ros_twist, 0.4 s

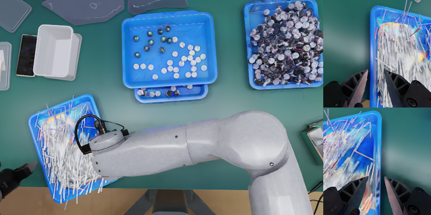R 272 220 80, 14 33 -93, 36 -90 -26, 30. L 174 456 81, 32 -15 -94, 35 -90 26, 30. Camera 301 0 851, 9 4 -100, 0 -100 -4

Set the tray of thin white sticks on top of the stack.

right_twist: {linear: {x: 0.000, y: 0.004, z: -0.046}, angular: {x: 0.00, y: 0.00, z: 0.00}}
right_gripper: {position: 0.029}
left_twist: {linear: {x: -0.002, y: -0.003, z: -0.047}, angular: {x: 0.00, y: 0.02, z: 0.02}}
left_gripper: {position: 0.029}
